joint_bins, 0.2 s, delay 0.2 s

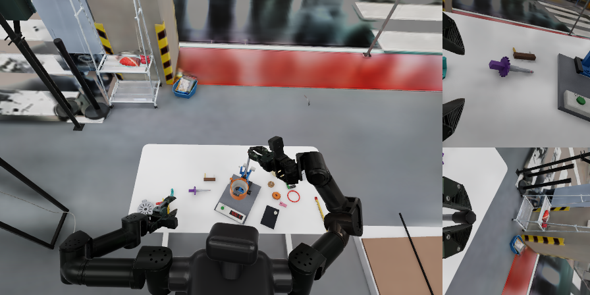R joints -65 -49 25 -117 -122 69 -51, 519 -106 459, 72 48 -50, 55 -84 -2, 18. L joints -64 90 -108 -126 1 12 8, 399 275 88, 68 -39 -62, -69 -7 -72, 63. Camera -109 45 1399, 56 -1 -83, 2 -100 2

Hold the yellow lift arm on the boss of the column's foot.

125 124 133 127 128 124 131 0 132 132 123 138 150 104 132 168
